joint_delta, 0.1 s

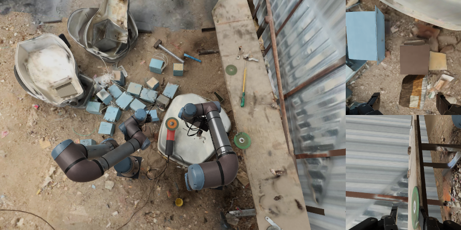R joints 107 -87 108 -23 -143 88, 249 -320 350, -34 -94 -2, 1 2 -100, 36. L joints 51 -107 144 -118 -82 -145, 301 286 66, -3 21 -98, -96 -27 -3, 87. Camera -58 -27 1615, 30 4 -95, 13 -99 0

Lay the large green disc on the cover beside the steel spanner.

R510510508509489521499 L500500500500500500501
